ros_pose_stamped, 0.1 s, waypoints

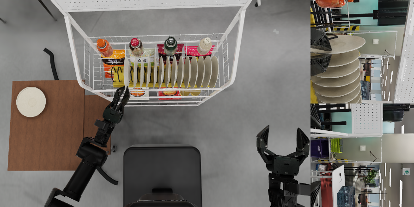R 319 -410 365, 100 -10 -1, -10 -100 0, 94. L 483 162 109, 90 -43 0, -43 -90 3, 4. Camera 313 -10 1097, 10 3 -99, -1 -100 -4
right_pose: {position: {x: 0.3187, y: -0.4096, z: 0.3649}, orientation: {x: 0.708, y: -0.034, z: 0.704, w: 0.035}}
right_gripper: {position: 0.0942}
left_pose: {position: {x: 0.4833, y: 0.1621, z: 0.1086}, orientation: {x: 0.694, y: -0.145, z: 0.686, w: 0.164}}
left_gripper: {position: 0.0040}

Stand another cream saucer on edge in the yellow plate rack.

right_pose: {position: {x: 0.3190, y: -0.4096, z: 0.3646}, orientation: {x: 0.709, y: -0.030, z: 0.704, w: 0.030}}
left_pose: {position: {x: 0.4923, y: 0.1624, z: 0.0928}, orientation: {x: 0.695, y: -0.144, z: 0.686, w: 0.159}}
left_gripper: {position: 0.0000}
